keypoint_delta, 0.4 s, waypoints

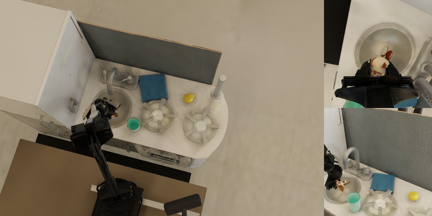R -227 1302 316, 1 99 15, -7 -15 99, 28. Camera 1368, -2 97 25, 100 2 0

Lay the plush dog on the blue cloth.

R638475585498497523502506469
